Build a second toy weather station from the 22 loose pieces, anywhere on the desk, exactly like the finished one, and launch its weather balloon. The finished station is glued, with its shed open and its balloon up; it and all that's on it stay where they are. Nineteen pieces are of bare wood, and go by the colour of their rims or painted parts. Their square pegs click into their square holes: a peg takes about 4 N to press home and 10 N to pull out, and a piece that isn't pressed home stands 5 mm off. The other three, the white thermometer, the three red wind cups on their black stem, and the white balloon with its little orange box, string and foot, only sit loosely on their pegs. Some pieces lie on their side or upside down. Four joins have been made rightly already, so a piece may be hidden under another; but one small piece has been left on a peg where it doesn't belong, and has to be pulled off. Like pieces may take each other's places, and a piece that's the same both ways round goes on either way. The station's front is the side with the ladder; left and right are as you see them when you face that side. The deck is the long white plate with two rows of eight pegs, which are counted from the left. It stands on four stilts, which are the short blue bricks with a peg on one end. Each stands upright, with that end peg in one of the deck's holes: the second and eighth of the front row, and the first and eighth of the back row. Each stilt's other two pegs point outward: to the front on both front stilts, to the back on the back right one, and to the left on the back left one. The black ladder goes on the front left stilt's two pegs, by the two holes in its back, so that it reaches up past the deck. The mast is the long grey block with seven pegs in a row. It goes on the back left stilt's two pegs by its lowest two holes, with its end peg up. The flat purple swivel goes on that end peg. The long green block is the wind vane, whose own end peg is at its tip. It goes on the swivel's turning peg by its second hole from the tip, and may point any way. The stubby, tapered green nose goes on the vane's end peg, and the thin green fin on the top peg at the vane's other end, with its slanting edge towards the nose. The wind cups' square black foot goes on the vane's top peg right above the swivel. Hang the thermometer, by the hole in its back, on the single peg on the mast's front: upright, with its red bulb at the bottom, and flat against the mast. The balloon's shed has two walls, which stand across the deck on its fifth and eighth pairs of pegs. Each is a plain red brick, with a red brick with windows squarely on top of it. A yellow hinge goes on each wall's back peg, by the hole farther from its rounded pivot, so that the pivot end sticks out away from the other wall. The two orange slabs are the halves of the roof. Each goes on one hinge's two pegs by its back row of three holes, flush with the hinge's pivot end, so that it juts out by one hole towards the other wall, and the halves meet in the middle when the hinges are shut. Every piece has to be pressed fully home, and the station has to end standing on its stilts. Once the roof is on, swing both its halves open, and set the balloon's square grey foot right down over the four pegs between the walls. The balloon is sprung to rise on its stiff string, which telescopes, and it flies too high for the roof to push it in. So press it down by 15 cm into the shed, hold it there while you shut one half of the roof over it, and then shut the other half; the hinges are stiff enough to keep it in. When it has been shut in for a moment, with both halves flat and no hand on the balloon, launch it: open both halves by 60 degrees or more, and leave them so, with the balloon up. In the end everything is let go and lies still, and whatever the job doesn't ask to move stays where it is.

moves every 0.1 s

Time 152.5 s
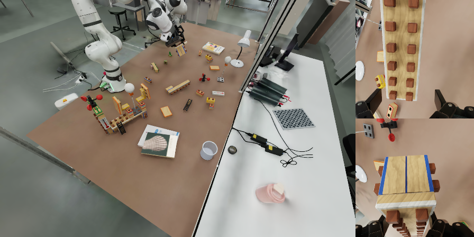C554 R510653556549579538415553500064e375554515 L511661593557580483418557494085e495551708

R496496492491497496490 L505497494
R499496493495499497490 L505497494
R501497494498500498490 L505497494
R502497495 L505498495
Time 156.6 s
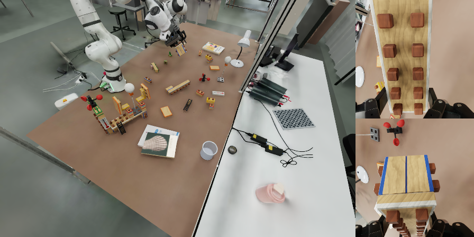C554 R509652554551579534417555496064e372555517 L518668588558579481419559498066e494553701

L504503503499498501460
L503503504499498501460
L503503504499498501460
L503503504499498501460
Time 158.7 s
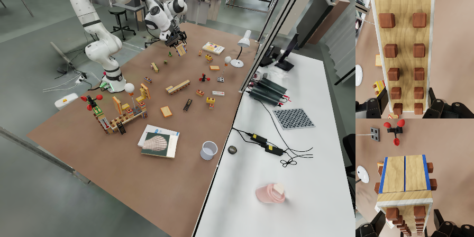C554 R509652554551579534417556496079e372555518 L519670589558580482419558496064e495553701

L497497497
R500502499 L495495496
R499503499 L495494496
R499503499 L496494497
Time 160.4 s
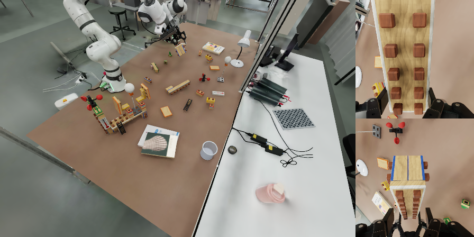C554 R497639547545581538416552488055e352561522 L518669588557580480418558496064e495553701

R439516451490487515500 L496500510
R435520448489484516500 L492502519
R435533448490482516500 L485506534
R438545450490480517500 L479510548
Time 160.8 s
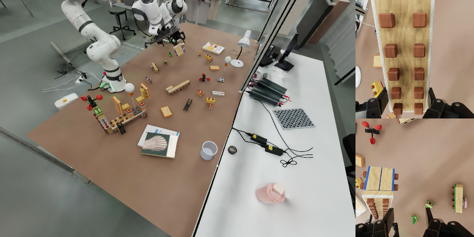C554 R479642534525589537413538469055e344563520 L515671590557580481419558498064e494553702

R444559455492480518500 L475511559
R449567459493479518500 L474511564
R455574463495479519500 L477509562
R460578466496479519500 L481507557
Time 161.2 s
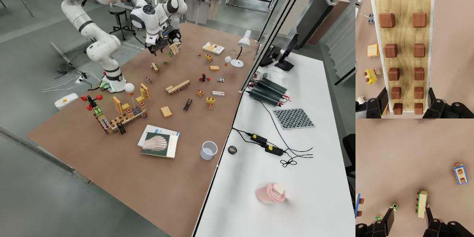C554 R463658524505594534417523449055e346561518 L506675605557580481419558498064e495551709

R463581468498479520500 L486505548
R465581469500479520500 L489503541
R468580470501479520500 L495501529
R469580472502479519500 L499499520
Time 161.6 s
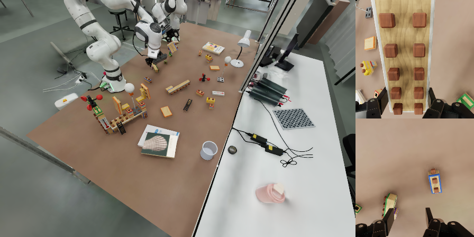C554 R452678515482593532426509433055e362554511 L502677614557580480419558499064e496550715

R472573476503481518500 L502498514
R474567480504483516500 L503498511
R480556489504487512500 L503498510
R485547496503490509500 L502498509
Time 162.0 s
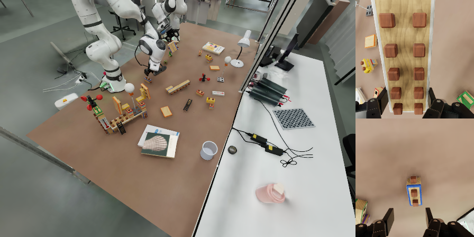C554 R443695509465588531435502424055e382551500 L502677616557580481419558497064e496550716

R492532500502493506500 L501498507
R496521500501495503500 L500498504
R499513499500495502500
R499509497499496501500
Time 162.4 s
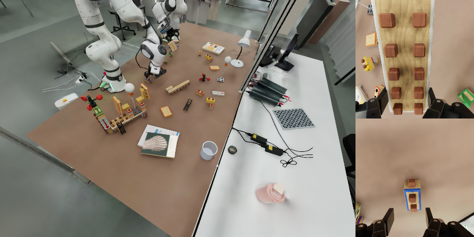C554 R442700510462587533437502423055e389551496 L503676617557580481419558496064e497550718

R499509496499496501500
R498509496499496501500
R497509496499496501500
R497509496499496501500
R497509496499496501500
R497509496498496501500
R497509496498497502500
R497509496498497502500
R497509496498497502500
R497509496498497502500
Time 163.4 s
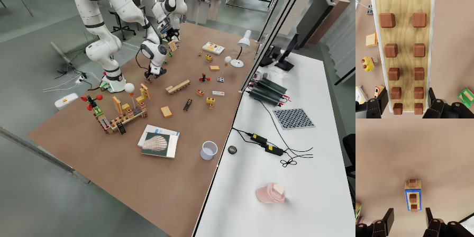C554 R442700510462587532438502422055e390551496 L502676617557580481419558497064e497550718

R497509496498497502500
R498509498
R500508500
R501506501
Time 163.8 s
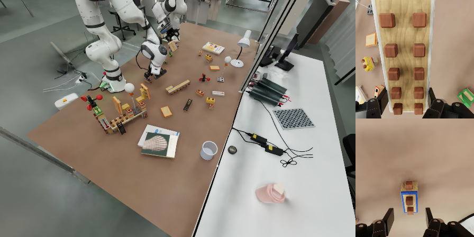C554 R441701509460587530440500420055e391551495 L502676617557580481419558497064e497550718

R501503501
R501502501
hold
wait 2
R498509503
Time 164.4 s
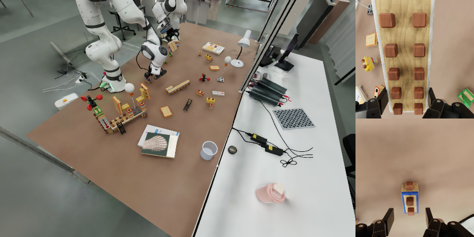C554 R442702509460587530439500420055e392552494 L502676617557579481419558497064e497550718

R495517505
R491523507
R486527509
R485526508
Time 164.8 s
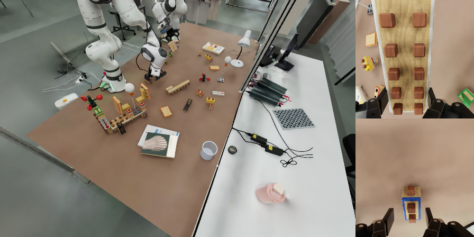C554 R441707511461587530439500420055e397553492 L502677617558579481419558497064e497550718

R486523508
R488517506
R490513505
R491509503
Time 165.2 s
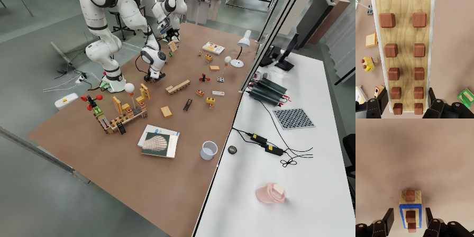C554 R439712513460586531439500421055e402554489 L502676617558579481419558497064e497550718

R492506502
R493504501
R493503501
R494503501499499499460
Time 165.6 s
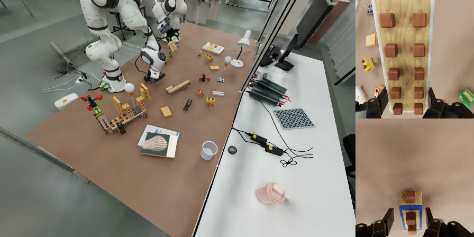C554 R439712513460586531439500421054e402554488 L502676617558579481419558497064e497550718

R493503500499499499460
R493503500499499500460
R493502500499499500462
R493502500499499500469
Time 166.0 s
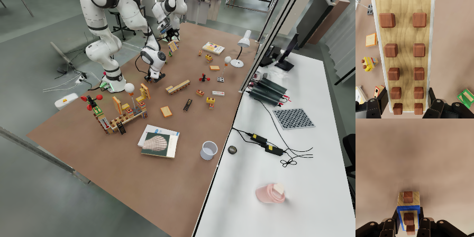C554 R439713513460586531439501421032e402554488 L502676617558579481419558497064e497550718

R493502500499499500469
R493502500499499500469
R493502500
R493502500
R493502500
R493502500
R493498500
R494493500
R494486500
R494479500
R495474499
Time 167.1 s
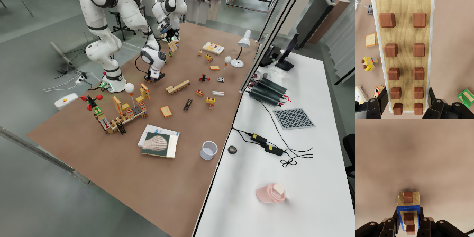C554 R438711513459586531440500420032e401554489 L502676617558579481419558497064e497550718

R496470499
R497473500
R497477501
R496484502
